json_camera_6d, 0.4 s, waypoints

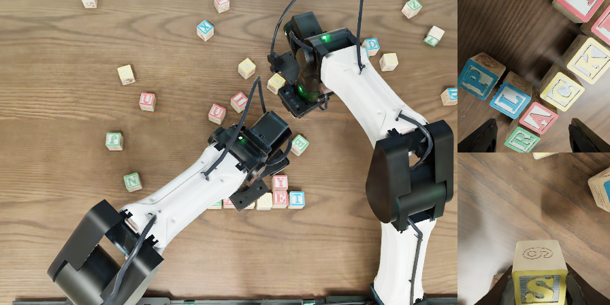R 151 -99 917, -4 27 96, 83 -52 18, 30. L 20 66 847, 3 26 97, 57 79 -23, 50. Camera 900, 3 -32 -95
{"right": {"position": [0.151, -0.099, 0.917], "rotation": [-0.551, -0.809, 0.204, 0.834, -0.523, 0.177], "gripper": 0.030}, "left": {"position": [0.020, 0.066, 0.847], "rotation": [0.824, -0.553, 0.122, 0.565, 0.793, -0.227], "gripper": 0.050}}

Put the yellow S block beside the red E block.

{"right": {"position": [0.129, -0.069, 0.877], "rotation": [-0.447, -0.877, 0.178, 0.893, -0.424, 0.155], "gripper": 0.014}, "left": {"position": [-0.029, 0.044, 0.838], "rotation": [0.640, -0.754, 0.146, 0.767, 0.617, -0.176], "gripper": 0.050}}
